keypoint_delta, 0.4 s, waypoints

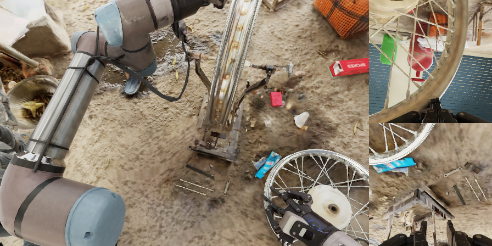R 218 596 -50, -38 77 52, -80 0 -60, 31. L 96 288 436, 89 3 45, -45 10 89, 0. Camera 851, -7 95 30, 100 7 0

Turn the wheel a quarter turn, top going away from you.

R500500500497500497504500503 L509540570484523531519507461
